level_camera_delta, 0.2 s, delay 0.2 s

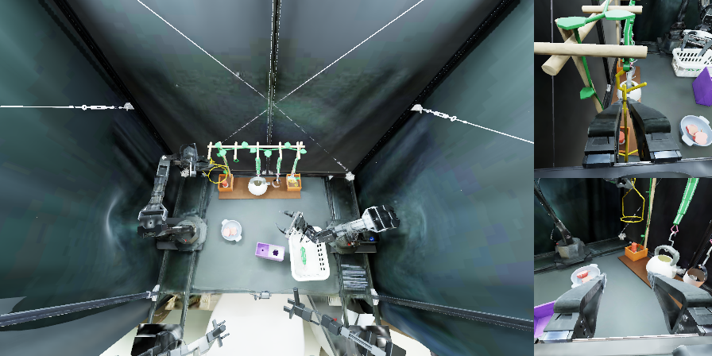R 80 1014 270, -86 11 50, 50 -2 86, 60. L -278 903 527, 93 35 14, 15 -1 -99, 3. Camera 1254, 2 90 44, 100 -2 0

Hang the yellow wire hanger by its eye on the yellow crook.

R500500500500500500501 L500502501500500500497
